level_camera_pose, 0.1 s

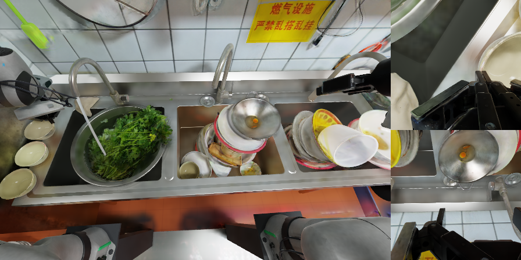R 384 303 302, -5 86 51, -100 -1 -7, 88. L -653 628 399, -24 97 -8, -75 -23 -62, 3. Camera 937, 3 87 50, 100 -3 0
R596576325495586551400499493088 L337657350476597492425477438003

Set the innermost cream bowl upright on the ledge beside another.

L337660352479598493424480439000
